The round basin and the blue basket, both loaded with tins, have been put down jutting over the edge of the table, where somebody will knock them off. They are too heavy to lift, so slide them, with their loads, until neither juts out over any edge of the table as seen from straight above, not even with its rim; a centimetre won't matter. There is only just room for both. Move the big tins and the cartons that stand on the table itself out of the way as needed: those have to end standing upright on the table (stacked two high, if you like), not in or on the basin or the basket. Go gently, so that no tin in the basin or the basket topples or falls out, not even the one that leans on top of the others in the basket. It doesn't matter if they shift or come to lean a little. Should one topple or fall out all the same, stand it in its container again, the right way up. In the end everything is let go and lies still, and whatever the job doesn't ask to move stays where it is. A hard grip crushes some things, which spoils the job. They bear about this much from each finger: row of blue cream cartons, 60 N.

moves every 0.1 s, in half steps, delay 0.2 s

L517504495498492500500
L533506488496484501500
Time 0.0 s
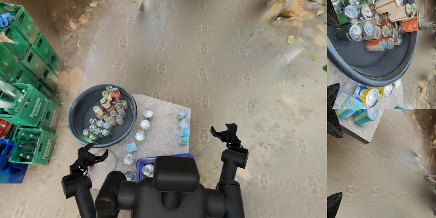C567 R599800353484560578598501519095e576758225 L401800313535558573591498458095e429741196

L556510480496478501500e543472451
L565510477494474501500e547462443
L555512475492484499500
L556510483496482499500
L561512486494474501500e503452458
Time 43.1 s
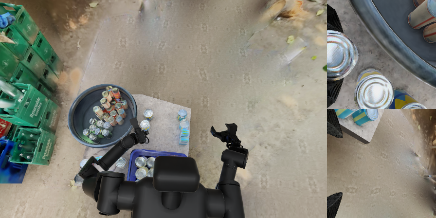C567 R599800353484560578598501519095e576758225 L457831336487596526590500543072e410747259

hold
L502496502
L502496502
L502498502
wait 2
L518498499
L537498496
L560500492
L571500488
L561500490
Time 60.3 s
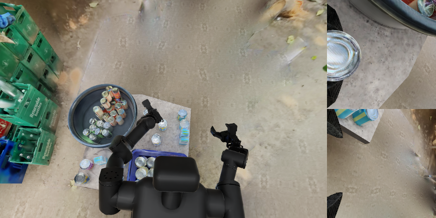C567 R599800353484560578598501519095e576758225 L469832383470586541581500558072e444744290

L502492502
hold
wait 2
L518500503500508500490
L536500504500518500490
L557496510502526500490
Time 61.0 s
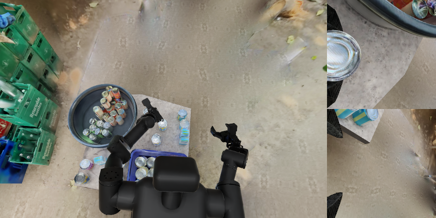C567 R599800353484560578598501519095e576758225 L469830383471586542582500557072e443743290

L567494514502532500490
L573494515502534500490
L567494514502532500490
L541494509500520500490
L533500510500516500490
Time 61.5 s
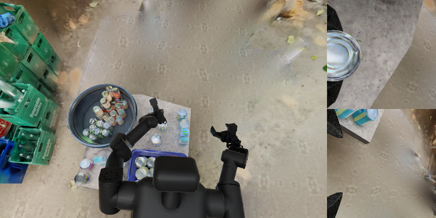C567 R599800353484560578598501519095e576758225 L486830385484586548595500532072e446742293

L537506511502518500490
L539504507502518500490
L524500504500510500490
L511506506500508500490
L511512506502510500490
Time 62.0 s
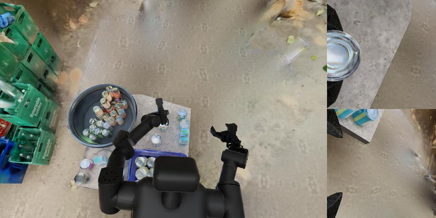C567 R599800353484560578598501519095e576758225 L493832386490586550598500519072e449739295

L509512504502510500490
L510510502500508500490
L508506503
L507506505502504500490
L505508505e502490511
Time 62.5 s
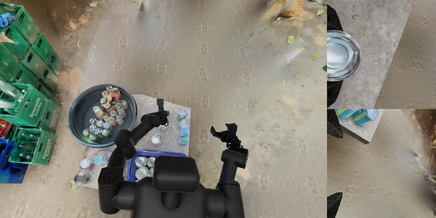C567 R599800353484560578598501519095e576758225 L495835386494586550599500513072e451739296

L502508502500504500490e500490510
L497502508502506502490
L497500508502502500523
L499498504502500500523
L500500500500500500519
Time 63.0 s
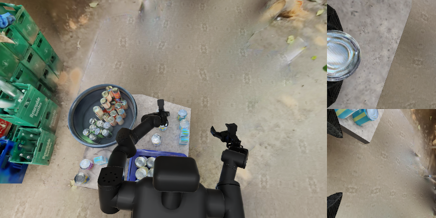C567 R599800353484560578598501519095e576758225 L496837387495586551600500510074e452737297

L500502498500500500509
hold
hold
hold
hold
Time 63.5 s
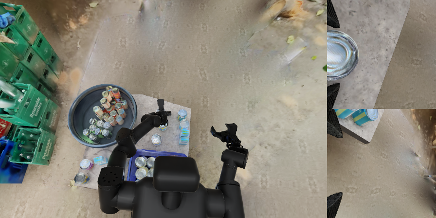C567 R599800353484560578598501519095e576758225 L496837387495586551600500510094e450737297

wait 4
L498480500
L498460500
L494430499500506500500
L491410496502510498500
L469404492504510499500
L454408484504510499500
L434424472504510499460
